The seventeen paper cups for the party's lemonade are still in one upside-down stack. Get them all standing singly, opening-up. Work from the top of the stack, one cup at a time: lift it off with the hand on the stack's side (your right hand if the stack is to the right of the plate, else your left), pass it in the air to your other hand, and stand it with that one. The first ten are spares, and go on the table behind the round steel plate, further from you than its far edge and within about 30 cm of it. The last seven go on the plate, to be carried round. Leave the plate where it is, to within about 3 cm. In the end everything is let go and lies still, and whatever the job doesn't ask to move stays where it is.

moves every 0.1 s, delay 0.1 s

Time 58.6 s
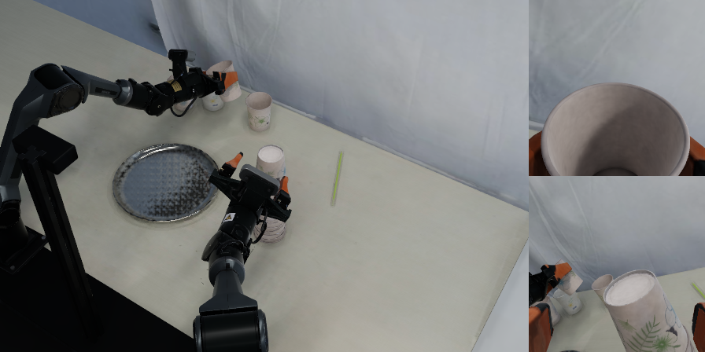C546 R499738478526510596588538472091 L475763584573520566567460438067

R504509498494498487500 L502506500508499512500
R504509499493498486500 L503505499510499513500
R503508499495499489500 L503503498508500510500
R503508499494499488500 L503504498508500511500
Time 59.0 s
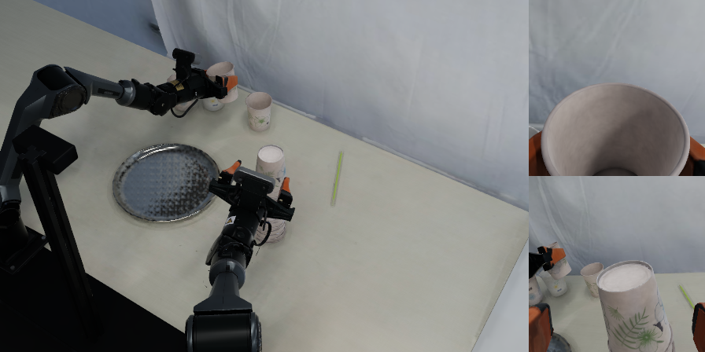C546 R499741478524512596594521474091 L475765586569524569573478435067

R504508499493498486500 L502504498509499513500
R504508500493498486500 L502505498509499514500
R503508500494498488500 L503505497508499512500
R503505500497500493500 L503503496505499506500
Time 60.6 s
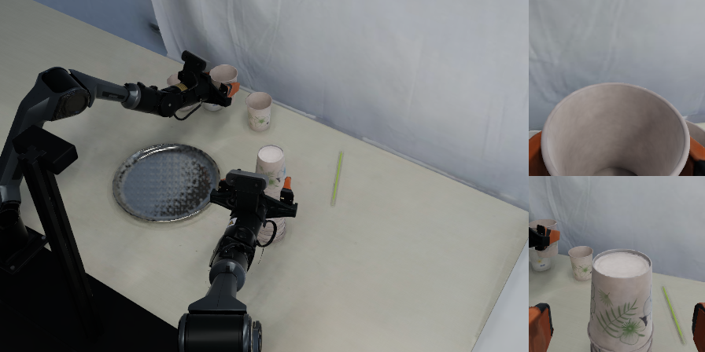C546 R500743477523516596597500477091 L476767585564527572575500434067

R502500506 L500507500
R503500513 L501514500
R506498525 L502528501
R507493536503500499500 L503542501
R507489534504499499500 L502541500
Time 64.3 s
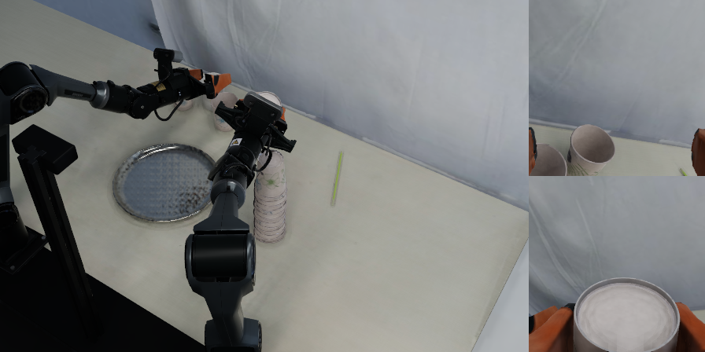C546 R501722508528511595588537470056 L470746564573518566567462436096

R495501512506503512500 L497475471489500490500
R496501508504502509490 L497482479492500493500
R496501510504502511490 L497483478491500492500
R495501513505502513504 L497483474489500490500
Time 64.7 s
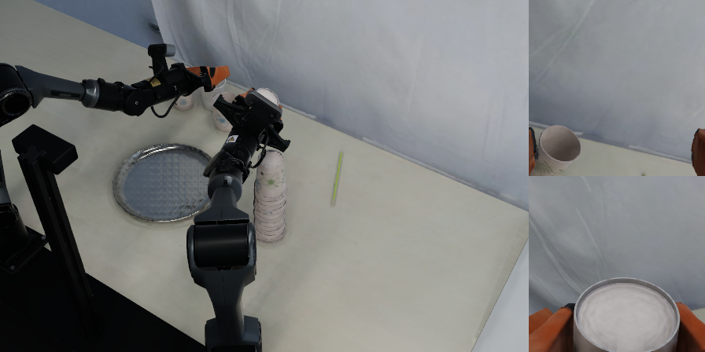C546 R500723512530509595582548470056 L470737556575515564562451439096

R495501512505502513500 L497485475489501491500
R495502513506503515490 L497484473488501489500
R494501515507504517490 L497486471487501487500
R493501518508504519504 L498489469486501484500
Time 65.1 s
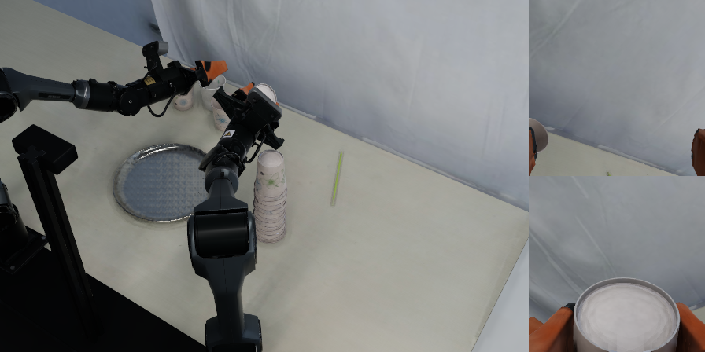C546 R499723516532508594573562470056 L470730548578512562554438444096

R493502519508504520500 L497491470486501483500
R493502519508504520500 L497495474486500482500
R493502519508504520490 L496497476486500482500
R494502517509505520490 L496500480486500482500
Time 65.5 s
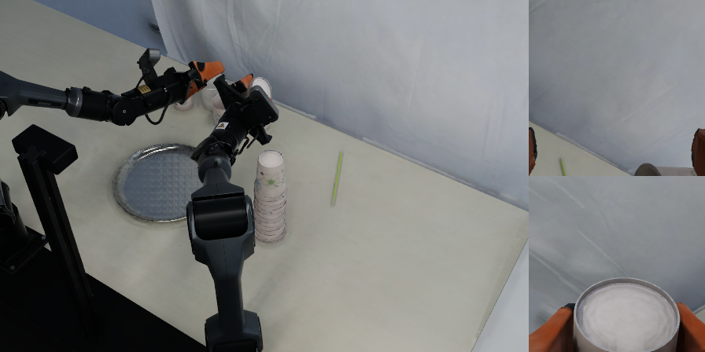C546 R497724523536506593556579473056 L471727538580505560540421453096

R494502515509505520504 L496501482486500482500
R495501513509504520500 L496501485486501482500
R496501511508504519490 L497501486487501483500
R497501507505502513490 L497502491491501489500
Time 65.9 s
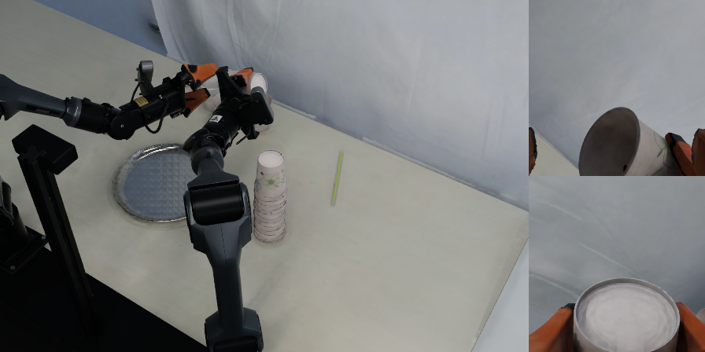C546 R495724528540505591535591479056 L471726533580497559521408467096

R497501505505502513504 L498503492492501489500
R497501506506503515500 L498505492491501488500
R497500505505502512490 L499506493493501491500
R497501505506502514490 L499507493491501490500
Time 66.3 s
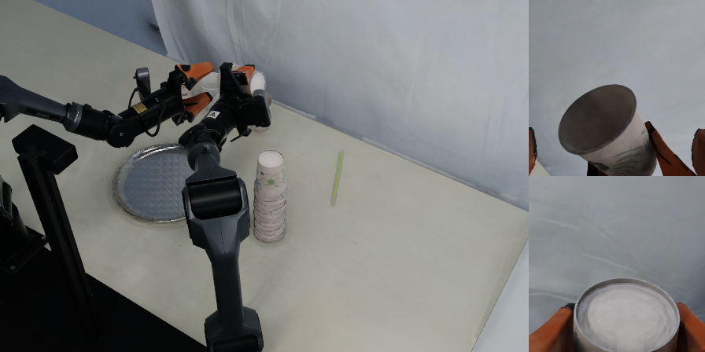C546 R494724530543506590520597484056 L470725530580490560506403476096

R496501505507503516504 L499507493491501489500
R497501505506503515500 L499507493491501489500
R497501505505502513490 L499507494491501490500
R497501503503501508490 L498507496495500495500
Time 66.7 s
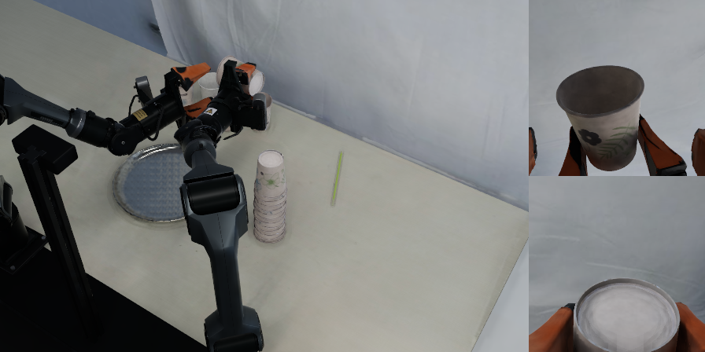C546 R494725532546507589504600491056 L471725528579485560492401485096

R497500501501500504504 L498507499497499499500
L498508501
R498500500500499500490 L498508501
R498500501 L498508501
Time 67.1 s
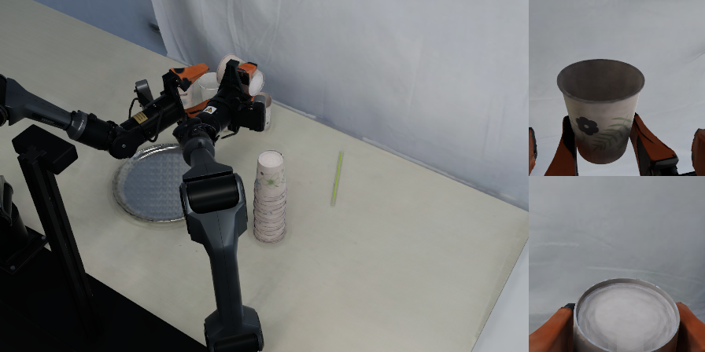C546 R494725533547507588498600493056 L470725527578483560487402488096

R498500501500499500504 L499508500
R498500500 L499507500
R498500500500499500490 L499505500
R498500500 L499503500
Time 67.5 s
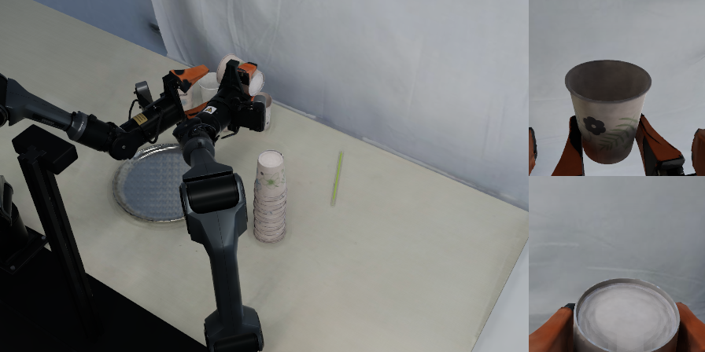C546 R494725533547507588498600493056 L470726527578484561488401489096

R498500500500499500504
hold
R499501500500499500490
hold
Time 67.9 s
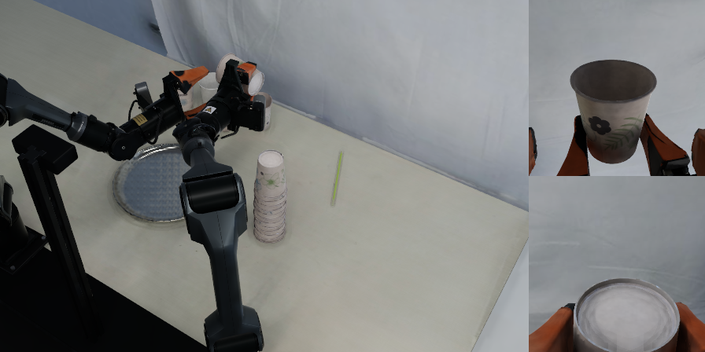C546 R494725533547507588498600493056 L470727527578485561489401489096

R499501500499500500504
hold
R500501500499500499490
hold
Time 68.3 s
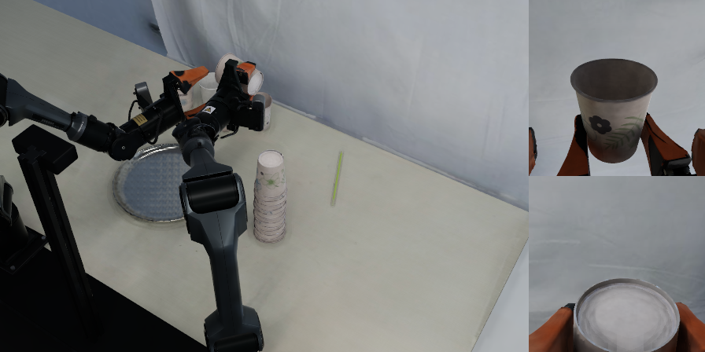C546 R493725533546507588498600493056 L470727527578485561489401489096

R501501500500500500504
L506499505
L511498510
R500500500500500500490 L521495519
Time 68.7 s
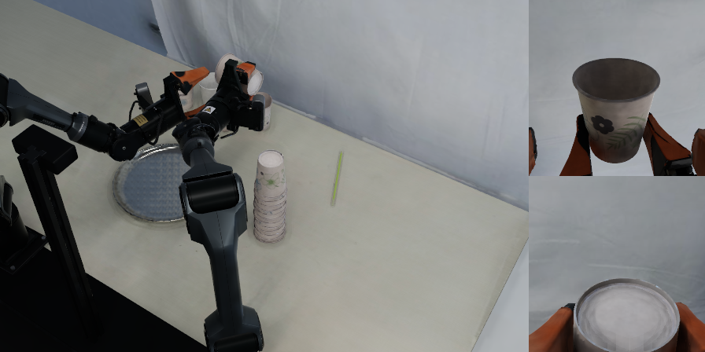C546 R493725533546507588498600493056 L470727527578485561490401489096

L529491525
R500500500500500500504 L526492522
L525492520
L525492519500502499500
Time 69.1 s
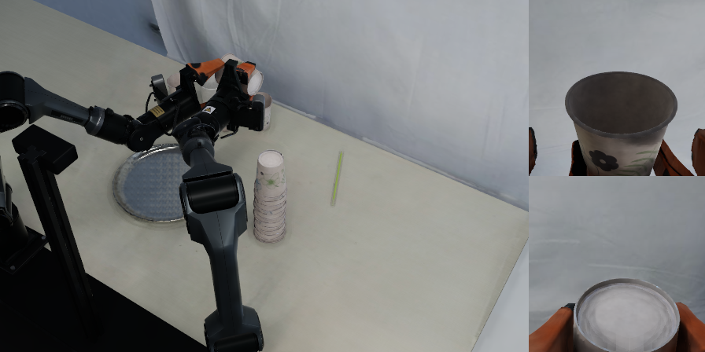C546 R493725533546507588498600493056 L479727534578485561490401489096

R500500500500500500490 L521492516500502499487
L515493512500502499487
R500500500500500500504 L509494507500502499472
L505494504500501499478
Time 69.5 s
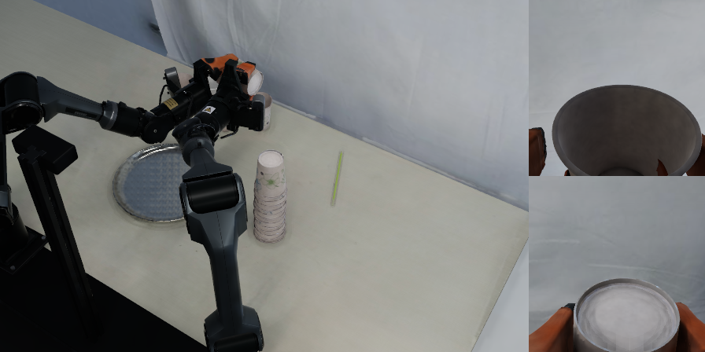C546 R493725533546507588498600493056 L485726539578485560490401489078

L503496503499501500489
R500498500500500500490 L502498503499501500494
L502498503499501500495
R500499500500500500504 L502498503499501500495
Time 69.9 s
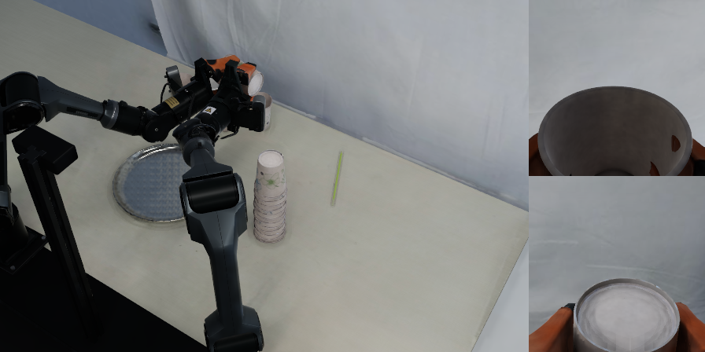C546 R493725533546508588498600492056 L485725539579484560489401488067

R499499500500500500536 L501498503499500500505
R498498499500499499536 L500498503
R496499492499499497523 L494495507502499500500
R496499485498499496505 L490495510504500502500
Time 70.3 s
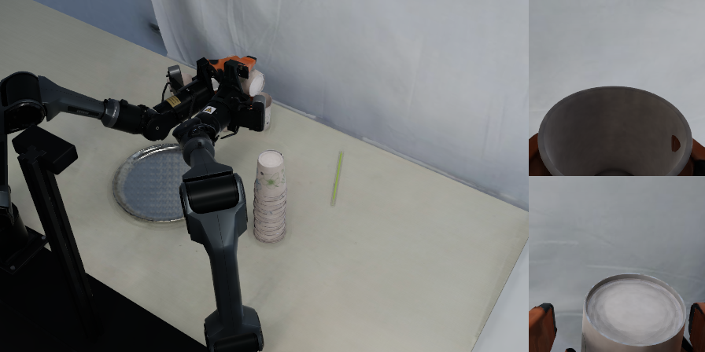C546 R493725532546508588498600492089 L486726540579486560491401490067

R497500472496498490500 L494502516507500507500
R499500462494498486500 L499509521510501512500
R501499464495498486500 L503512518509501512500
R505498463496499487500 L510517515510501512500
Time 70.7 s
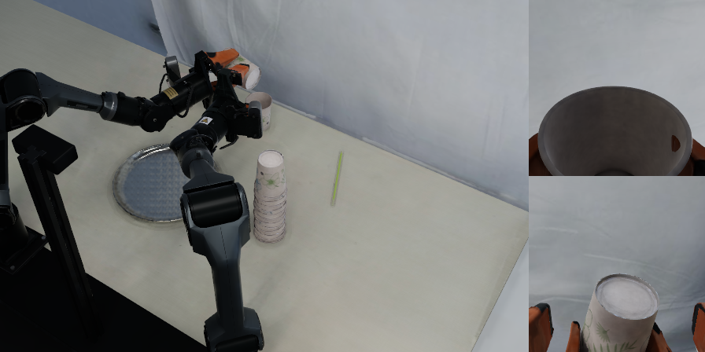C546 R491725525543508590507599488091 L484726546579487560495401484067

R508499460496499487500 L516521511510501512500
R510499456495499486500 L519523511511501513500
R509499469496499489500 L514517506508501510500
R509500469496499489500 L514517506509500510500
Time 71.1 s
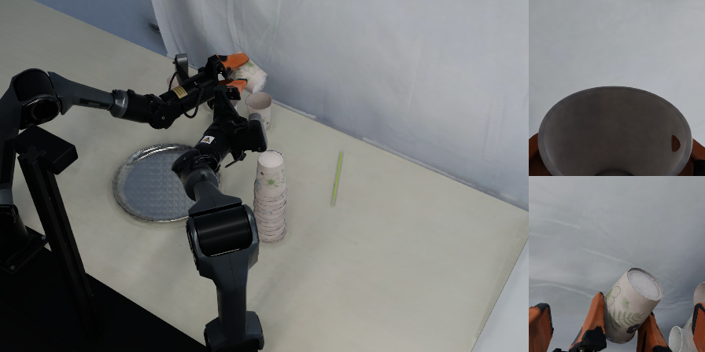C546 R492724511540507591522596482091 L488733552581493558509404474067

R510502465495498488500 L515519507510500510500
R511503459494497486500 L517523510511500512500
R507503472495498490500 L512518506508501509500
R508507472495498488500 L514520507509501511500
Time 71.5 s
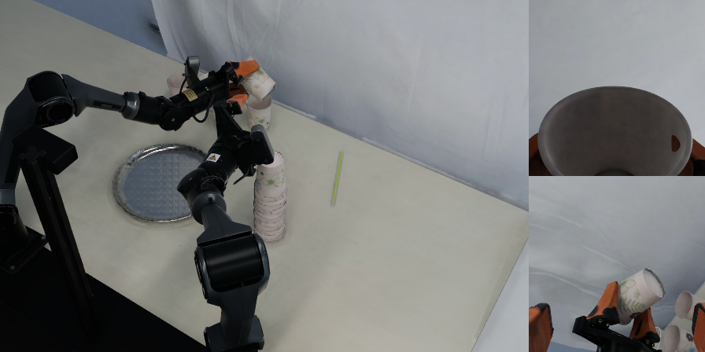C546 R494723499538506592535591479091 L493740556582496557520408466067

R510511468493498486500 L517523509511501512500
R510512470493498487500 L516521509511501512500
R510516472492498484500 L516524509512500514500
R509522472492497482500 L518525510514500516500
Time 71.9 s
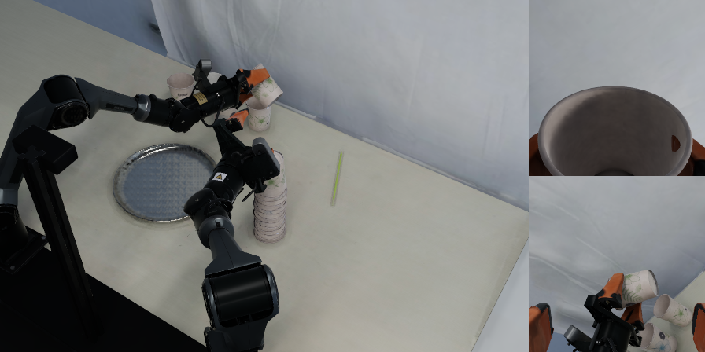C546 R496725489535507593548584476091 L498747559583501556530415457067

R508527475490496480500 L518524510515501518500
R507528480490495479500 L515524509515500519500
R505526486490495479500 L512521508515500519500
R504525490490495478500 L510519507515500519500
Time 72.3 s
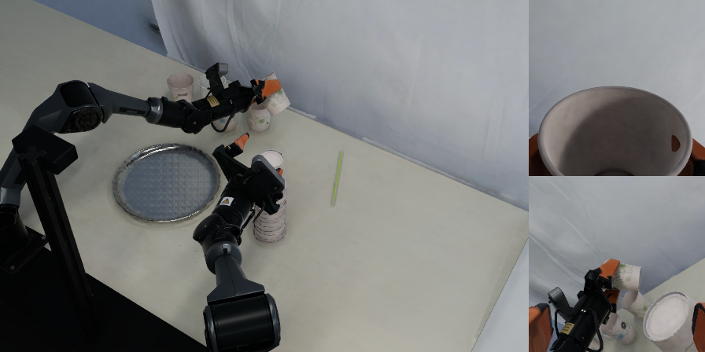C546 R498731482532508594564571472091 L503755563583507556543428446067

R503522492490495478500 L508516505515500519500
R503520493490495479500 L507515503515500518500
R503517495491495479500 L505513502515500518500
R503516496491496480500 L505511500515500518500
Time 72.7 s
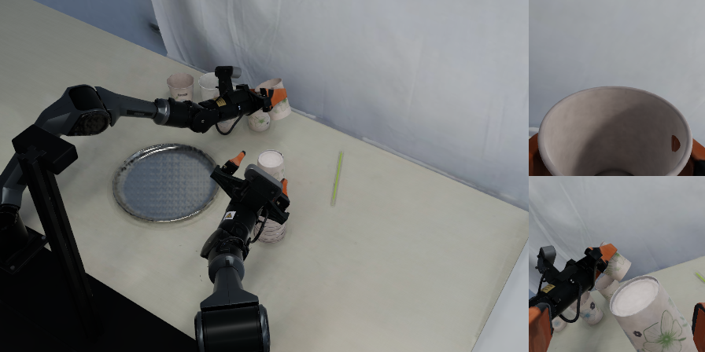C546 R499739479527512595583547470091 L506761566580516558557452434067

R503511498494497486500 L504507498510500513500
R503510498493498486500 L504506497510501513500
R503511499493497484500 L505506495511501513500
R503510499494498487500 L505505494509501511500
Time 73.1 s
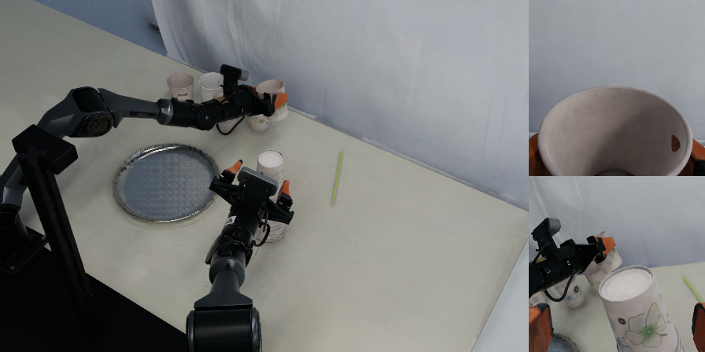C546 R499742478525514596592529472091 L506764568577521561564471429067

R502510499493497486500 L504505493510501513500
R502511499491497484500 L504506494511501515500
R503512499491497484500 L503506494511501514500
R503511499493498487500 L503506493509501512500
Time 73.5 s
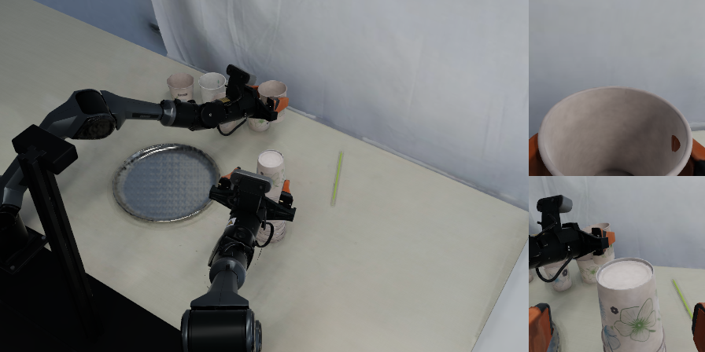C546 R499744478523517596596510475091 L506766568574525563567490426067

R503507500496499492500 L503504493505501507500
R503506500498500496500 L503501493503501504500
R504505499 L503499494
R504505499 L503499494
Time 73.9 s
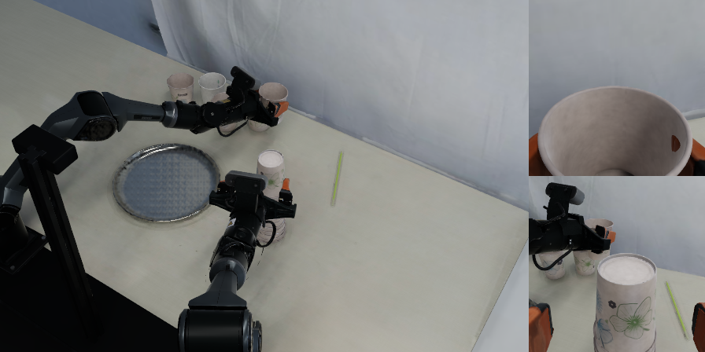C546 R499745478521518596598499478091 L506767568572527564566500425067

R504504499 L503499493
R504504499499502502500 L503499493
R503503499 L503499494
R502502500 L501499497
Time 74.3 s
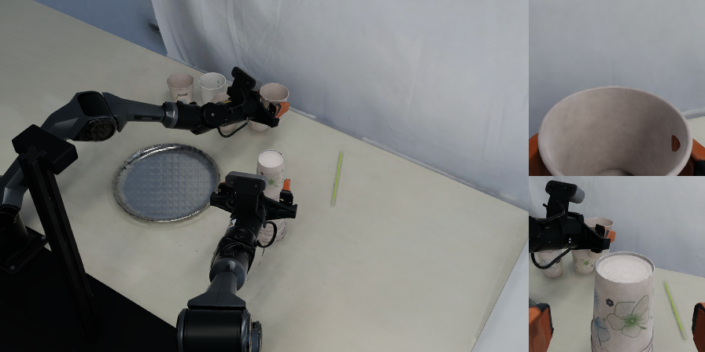C546 R499745478522518596598498478091 L507767567572527564566500425067

R502502500
hold
hold
hold
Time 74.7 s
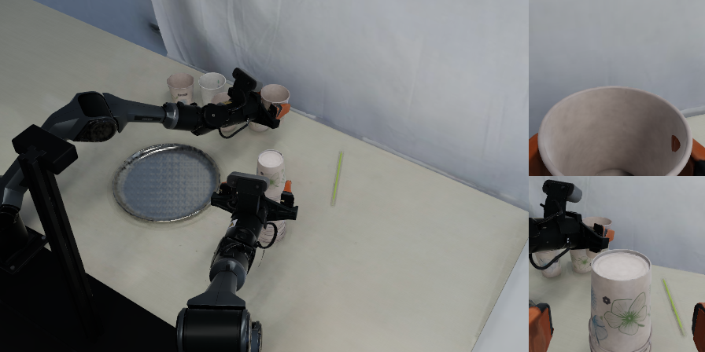C546 R500746477523519596597500477091 L507767566572527563566500425067

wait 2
R501499506 L500506501
R503499513 L501514501
R506497525 L502528502
R508492535 L503542503
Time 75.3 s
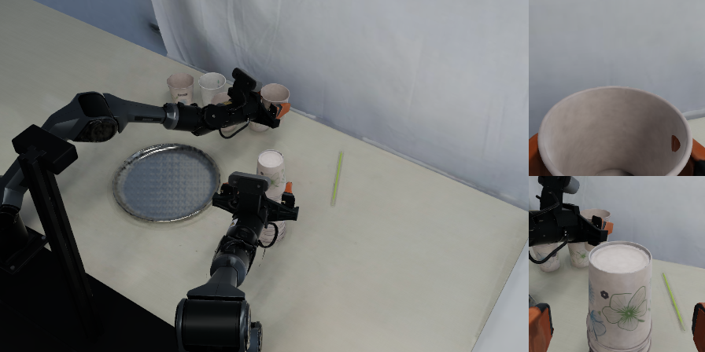C546 R501748479523522595597500477091 L507768567572526564566500425067

R507490532504500499500 L503542502
R506492532504500499500 L502540501
R507493532504500500500 L502537501500500499500
R507494528504500500491 L502529501
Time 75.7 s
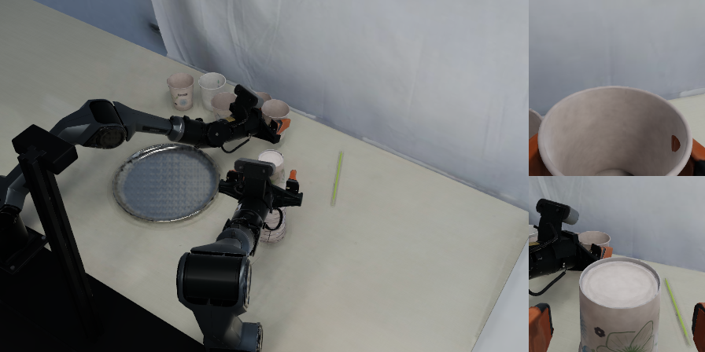C546 R503750490523523595597499476091 L508781567572528564566500425067

R505493522503500500491 L502523501
R502492513503499499485 L502512501
R501491508503499499489 L502503501
R500491505503500499472 L502500501501500499514
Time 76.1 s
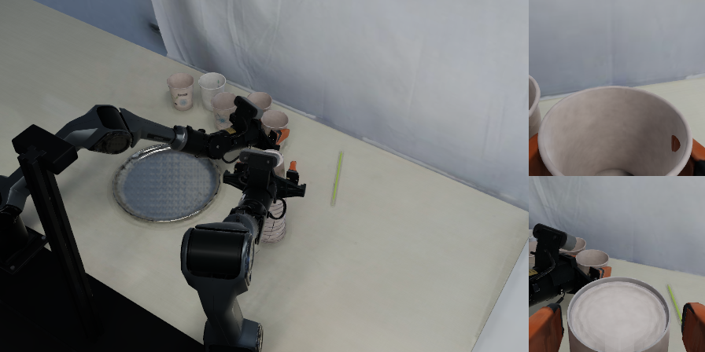C546 R505751495523523595597500476076 L508789567572528564567500425067

R500491504503500499476 L502500500501500499511
R500491503503500499488 L502500500501500500505
R500491503503500499493 L502501500
R499492503502500500493 L502502500
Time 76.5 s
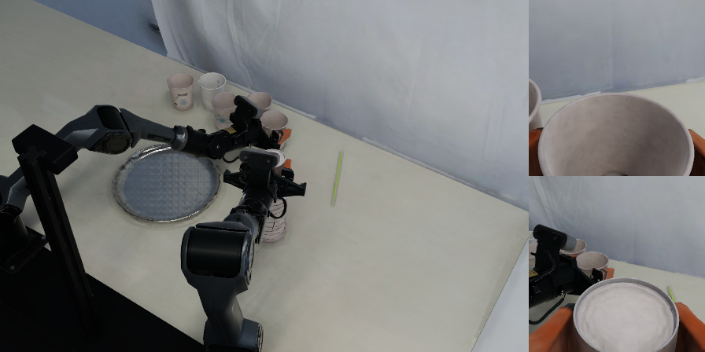C546 R505750496523522595597500476057 L508788568572527564567500426078

R499495502502500500493 L501502500
R500489501 L495501494
R500483500 L490498490
R499470499 L484494484499501500507
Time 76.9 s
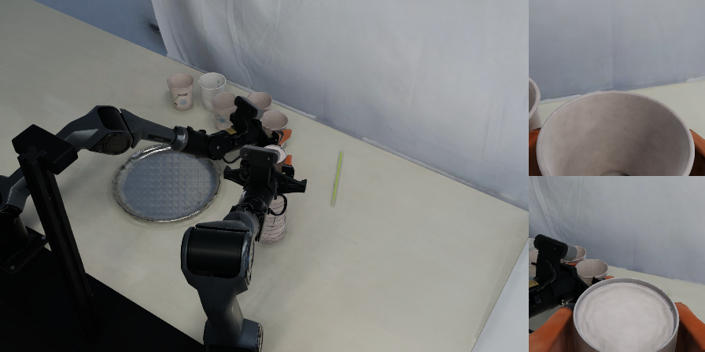C546 R505747497523520595597500476056 L507789567572527564567501426078

R499463498 L481489481500501499507
R499461498 L480486481
R499461499498500502490 L485477486499500497512
R499461501499501505490 L489469490497500495512
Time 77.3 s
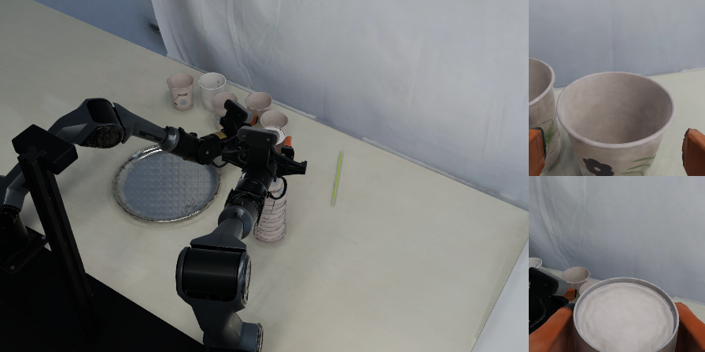C546 R504734498523518596597500477056 L501786562572527564566500425087

R498474506501502509490 L489461494493500492506
R497487510502502512490 L487457496491501490500
R495497513503502513490 L485460497489501489500
R494503516503502513490 L481463498489501489500
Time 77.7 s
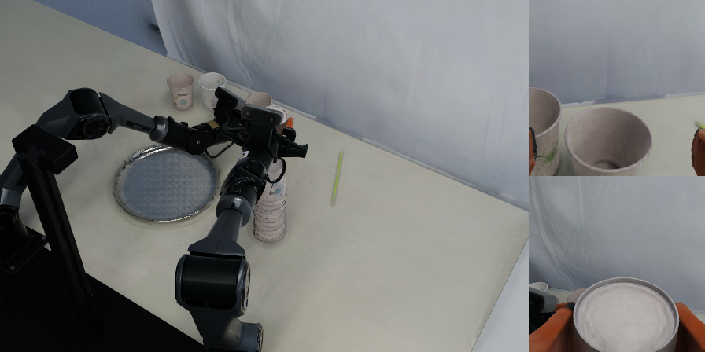C546 R505724500525517595596510473056 L499773559575524562566489425096

R495503517504503514490 L478464499488501490500
R496502518505503514504 L476465498488501490500
R497501512503503511490 L482476498491500493500
R497502512504502511493 L483476494492500493500
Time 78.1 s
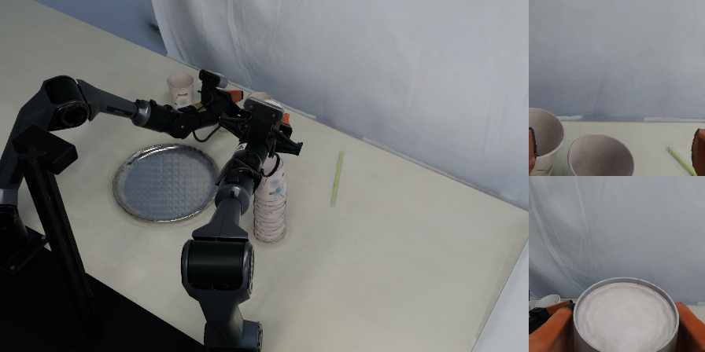C546 R503725506526516595593524471056 L493759558578521559563472427096

R496502514504503512493 L482474491491501493500
R496502517505503513493 L480468488489501491500
R497501512503502509490 L484476492492500493500
R497501513504502512490 L485476490491500492500
